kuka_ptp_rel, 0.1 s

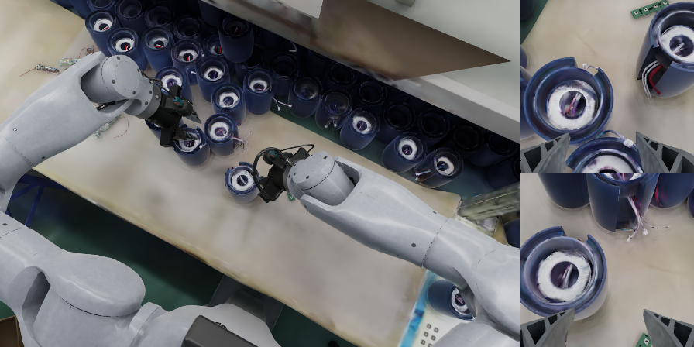R joints 6 -66 -27 -106 95 35 -6, 359 102 173, 13 48 -87, 97 -26 1, 41. L joints 75 -7 -61 -100 -31 23 -60, 368 305 177, 19 -46 -87, -93 -37 -1, 41. Camera 153 19 1008, 22 11 -97, 45 -89 0

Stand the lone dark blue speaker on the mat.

R: PTP_REL {A1 -1.04, A2 -1.34, A3 0.02, A4 1.11, A5 0.06, A6 -0.31, A7 -0.55}
R: GRIP(40.1)
L: GRIP(39.9)
